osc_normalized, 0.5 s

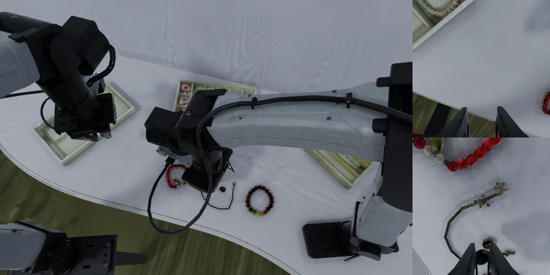R 141 -7 52, -7 -9 -99, 84 -54 -1, 12. L 230 222 126, -1 0 -100, 18 -98 0, 24. Camera -22 31 593, 45 -6 -89, -6 -100 3

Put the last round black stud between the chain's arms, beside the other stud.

[-0.005, 0.001, -0.144, -0.007, 0.006, 0.010, 0.87, 0.000, 0.000, 0.000, 0.000, 0.000, 0.000, 0.50]
